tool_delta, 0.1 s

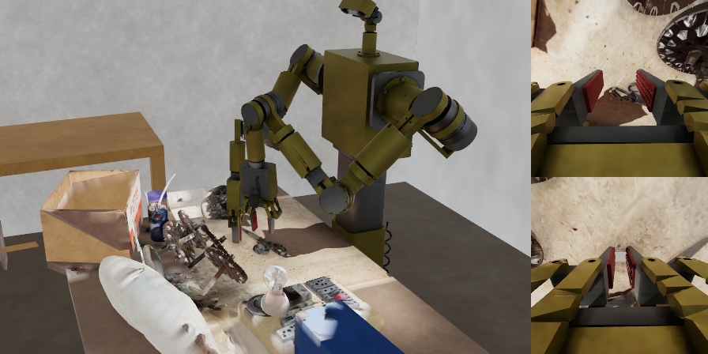R -90 843 1758, -2 100 -5, 24 6 97, 14. L -7 726 1576, 8 98 16, -91 0 42, 43. Camera 862, 0 34 94, 100 0 0

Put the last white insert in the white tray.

R500499482500500500496 L500500500500500500501
